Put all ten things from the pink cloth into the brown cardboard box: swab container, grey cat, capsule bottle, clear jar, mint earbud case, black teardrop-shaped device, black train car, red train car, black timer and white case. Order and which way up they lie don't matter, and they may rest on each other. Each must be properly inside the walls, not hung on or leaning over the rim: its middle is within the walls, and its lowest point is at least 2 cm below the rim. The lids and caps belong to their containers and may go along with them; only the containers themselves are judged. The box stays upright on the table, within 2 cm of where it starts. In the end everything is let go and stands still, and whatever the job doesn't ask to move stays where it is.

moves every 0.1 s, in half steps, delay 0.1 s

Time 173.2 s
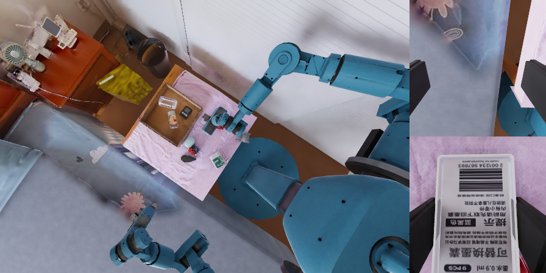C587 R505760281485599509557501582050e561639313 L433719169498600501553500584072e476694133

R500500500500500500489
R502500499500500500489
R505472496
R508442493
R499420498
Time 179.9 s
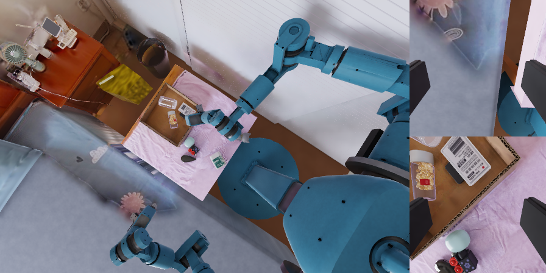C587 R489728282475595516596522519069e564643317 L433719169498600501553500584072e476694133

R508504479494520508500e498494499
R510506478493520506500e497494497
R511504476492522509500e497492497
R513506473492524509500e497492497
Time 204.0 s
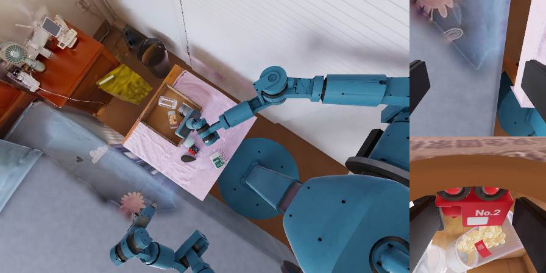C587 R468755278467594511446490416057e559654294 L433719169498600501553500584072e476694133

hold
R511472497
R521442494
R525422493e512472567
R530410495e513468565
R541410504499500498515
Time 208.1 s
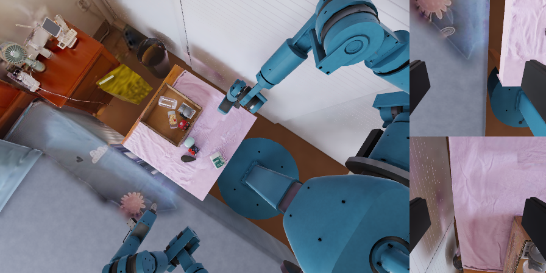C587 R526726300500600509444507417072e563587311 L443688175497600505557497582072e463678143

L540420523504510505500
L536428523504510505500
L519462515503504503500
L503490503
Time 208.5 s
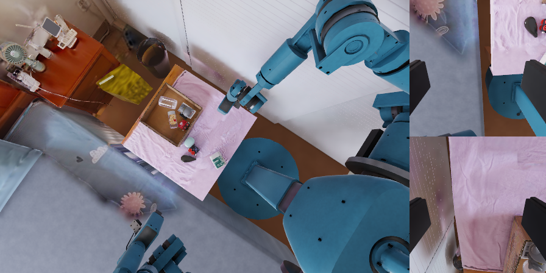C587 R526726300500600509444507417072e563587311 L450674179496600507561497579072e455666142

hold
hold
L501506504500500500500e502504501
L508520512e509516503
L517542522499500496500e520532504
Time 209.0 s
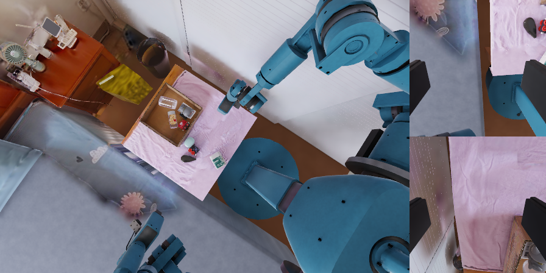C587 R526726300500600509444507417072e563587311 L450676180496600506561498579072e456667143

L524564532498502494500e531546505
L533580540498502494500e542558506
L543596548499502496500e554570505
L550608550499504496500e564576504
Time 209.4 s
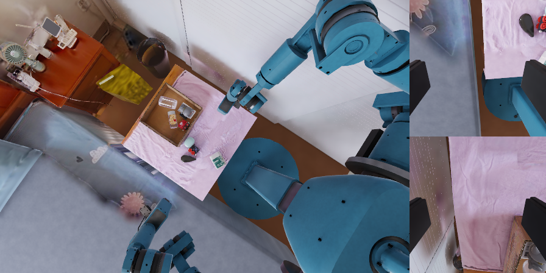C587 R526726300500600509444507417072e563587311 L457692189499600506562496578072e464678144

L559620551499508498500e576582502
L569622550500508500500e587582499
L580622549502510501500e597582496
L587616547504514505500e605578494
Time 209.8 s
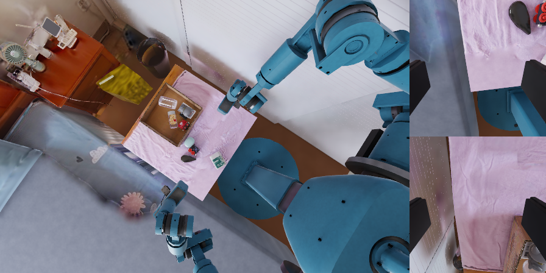C587 R526726300500600509444507417072e563587311 L470718201498600508567496574072e482695144

L592610541504514507500e610570490
L596596542506516507500e611560488
L599584539507516508500e614552484
L599566539509518510500e614544484
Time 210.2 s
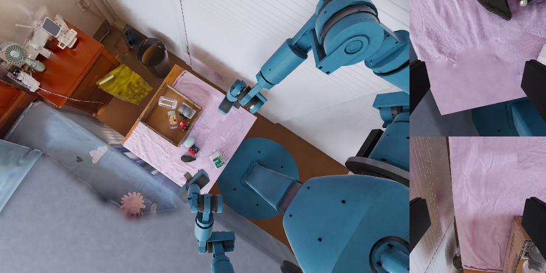C587 R526726300500600509444507417072e563587311 L490738211492599513575497566072e505708142

L596552536512518511500e609536482
L591536533512516511500e601526482
L584522529511514509500e592518485
L573512526511514507500e580510489
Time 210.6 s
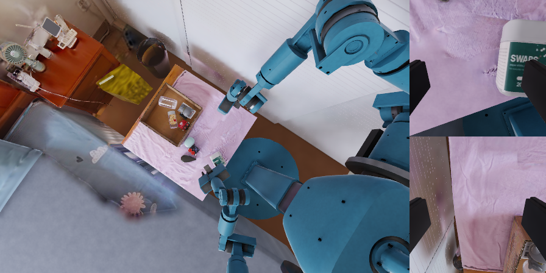C587 R526726300500600509444507417072e563587311 L508746219485596524583499555072e525714139

L558504520509510508500e564506489
L542500515506506507500e544502493
L526500509503506503500e526500496
L509500503e510500499
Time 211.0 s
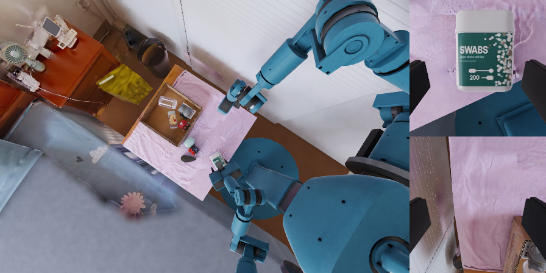C587 R526726300500600509444507417072e563587311 L517747222483594529587501550072e536715137

hold
hold
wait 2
L501512502
L502524506499498498500
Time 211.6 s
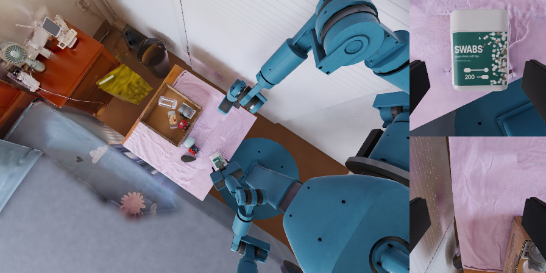C587 R526726300500600509444507417072e563587311 L518747223483594530587500549072e537715137

L502526506
L500524508e520500496
L496526507e520500496
L495526506
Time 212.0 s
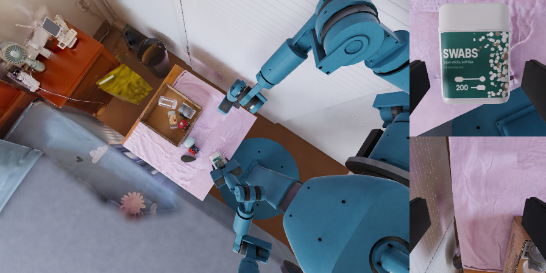C587 R526726300500600509444507417072e563587311 L518753225483594530587500550072e539715136

L496524507
L496524507
L495524506
L497522505
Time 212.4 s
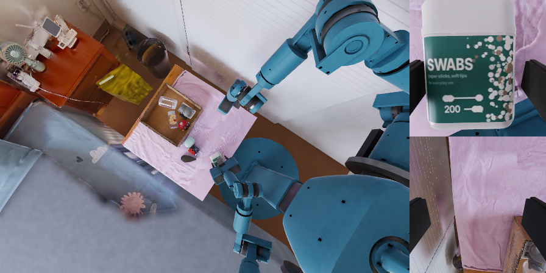C587 R526726300500600509444507417072e563587311 L518758226483594529587500549072e540715136

L499512502500498500478
L498502501500498500478
L500500500500500500488
L500500500500500500488
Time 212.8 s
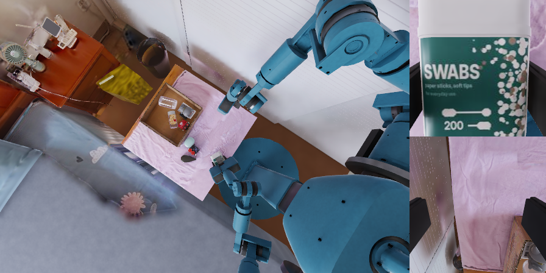C587 R526726300500600509444507417072e563587311 L517760227483594529587500550062e539715136

L500500500500500500488
L500468500
L498434501
L475422522503506503490
L449420540506514507490
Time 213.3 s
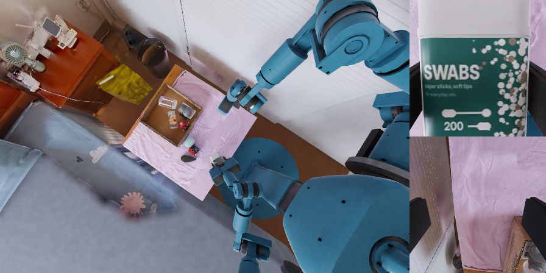C587 R526726300500600509444507417072e563587311 L515749228483594530587501548062e536714141

L433424549509516510490
L426432552507516510490
L424434552507518510490
L424434554508518512490
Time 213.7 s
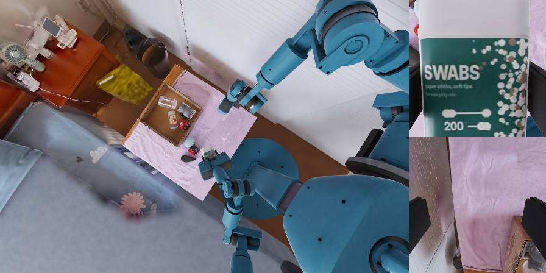C587 R526726300500600509444507417072e563587311 L500734239481591537593505536062e523709151

L424434552506518513490e404462535
L422432553506518513490e397456531
L417432552506518513490
L421434551508516512490
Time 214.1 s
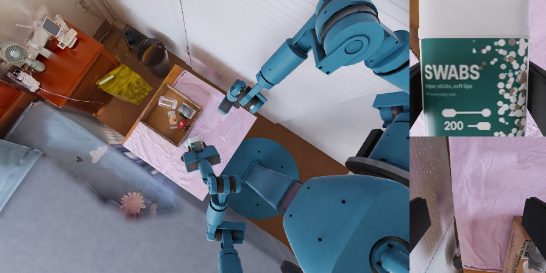C587 R526726300500600509444507417072e563587311 L486722249479588543596511524062e507702158

L428436547508514512490
L437446542503514511490e419448514
L465470523502506506490e443466505
L486490502
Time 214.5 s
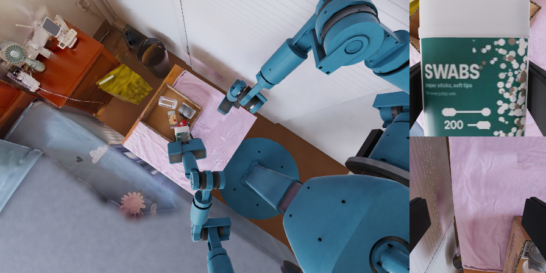C587 R526726300500600509444507417072e563587311 L471710258477584549597518515062e493693162

hold
hold
L497502505501502502490e498500501
L491512519501504504490e496498501
L482524537501506504490e493494504
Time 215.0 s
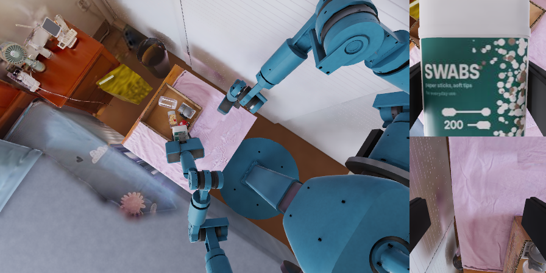C587 R526726300500600509444507417072e563587311 L471711260477583550597519514062e490691162

L473536548502510506490e491490505
L463548557502512508490e489490503
L455558559503514510490e487486506
L446564558503514511490e485486507
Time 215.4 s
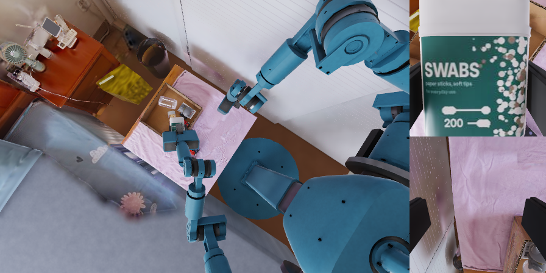C587 R526726300500600509444507417072e563587311 L464721273477581554597524504062e488689163

L440568551503514511490e485484507
L435572542503512511490e485482507
L433570533503512511490e485482507
L434568522503512511490e485484507
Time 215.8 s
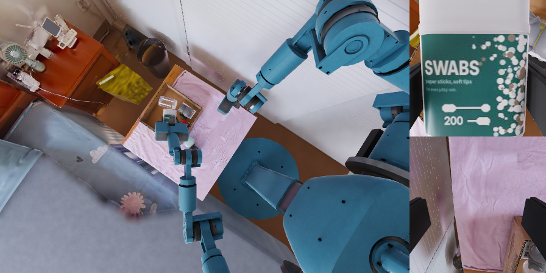C587 R526726300500600509444507417072e563587311 L450736283476577559594533495062e485686164

L437562513503508511490e487486506
L443552505503506511490e489486505
L451540498503506510490e490490503
L463530494502504506490e492492502
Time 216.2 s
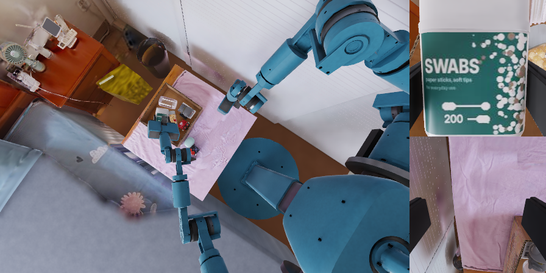C587 R526726300500600509444507417072e563587311 L440747285474573563591540491062e483683165

L478516496501502504490e497494503
L493506498e499498502
hold
hold
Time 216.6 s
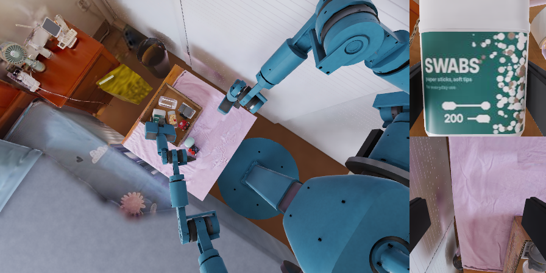C587 R526726300500600509444507417072e563587311 L436750284473572564590542490062e482682166

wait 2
L498506501
L498514501
L500518500
L500518500
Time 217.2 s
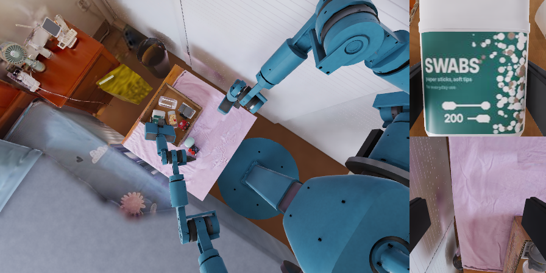C587 R526726300500600509444507417072e563587311 L435753284473572564590543490062e482682166

L501508502500500500514
L500504500498498501510e492494500
L499502498499498498505e491494498
hold
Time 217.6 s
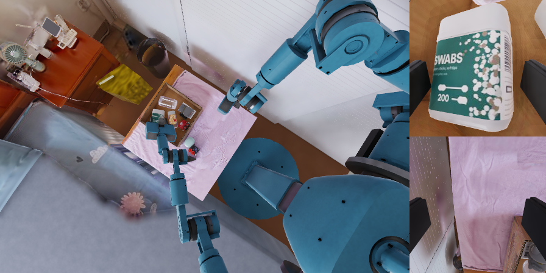C587 R526726300500600509444507417072e563587311 L435754284473572564590542490071e482681167

hold
hold
L511478480
L521456460499498498500
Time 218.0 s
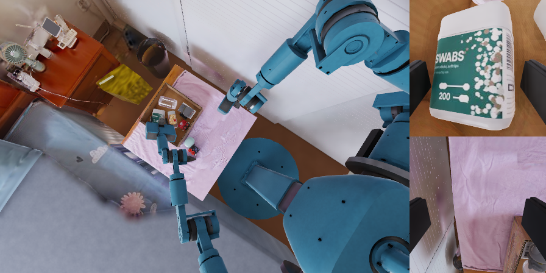C587 R526726300500600509444507417072e563587311 L436752284473572564590542490071e482682166

L535456456496488487500
L546460459491478478500
L552458464491476478489
L552458464493476477489
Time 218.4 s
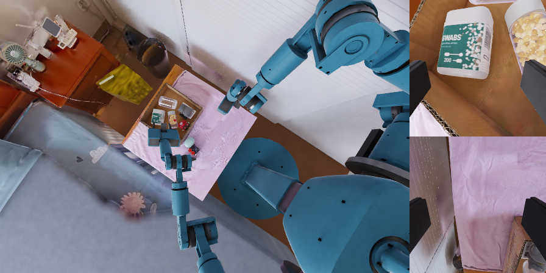C587 R526726300500600509444507417072e563587311 L444742273474579555595530502065e482688158

L550460466494476479495
L550460464492476480500
L550460464492474480500e503494511
L550458466490474480500e500490515
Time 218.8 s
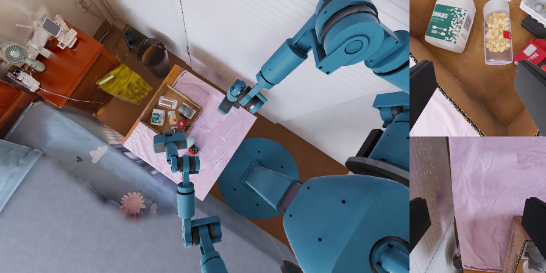C587 R526726300500600509444507417072e563587311 L455734264478587545597514521061e485689160

L545462468491478484500
L540464473494478487500
L523482487496488493500
L507496502e492494500
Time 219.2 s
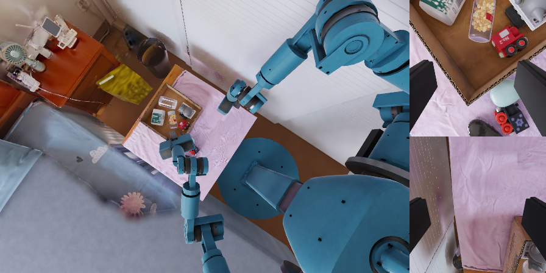C587 R526726300500600509444507417072e563587311 L464726259480591537594507534061e487688163

Le488496495
hold
hold
hold
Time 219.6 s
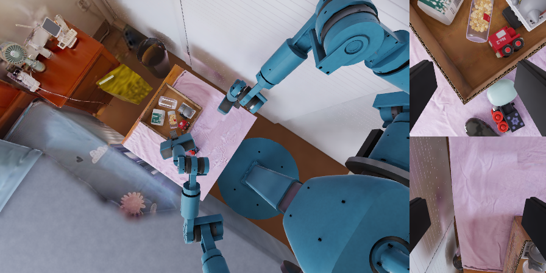C587 R526726300500600509444507417072e563587311 L463727259480591536594507534061e487688163

L510512493499496496500e506506498
L532544474493480490500e527520498
L559574453486462481500e550534500
L580588440481454479500e566540499
L585586437482454480500e568538496
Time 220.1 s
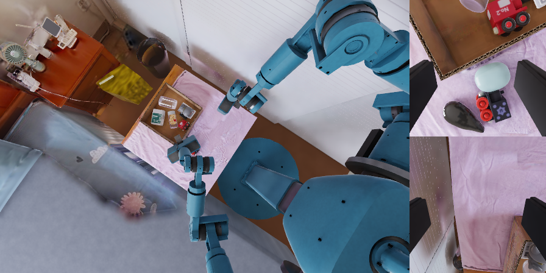C587 R526726300500600509444507417072e563587311 L474740250483596523582501557061e494693162

L575568444485460484500e559532495
L549542462489474491500e539518499
L521516485494492495500e515506500
L504504499
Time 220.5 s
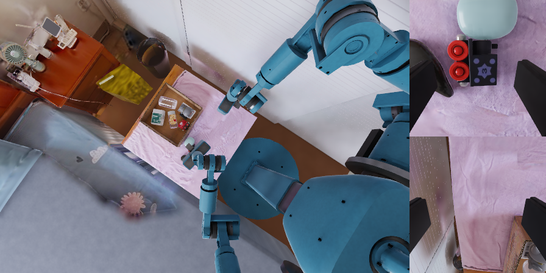C587 R526726300500600509444507417072e563587311 L485750241487598512569500572061e504698162

hold
hold
hold
L498512501501498502500
L498524501501496502500
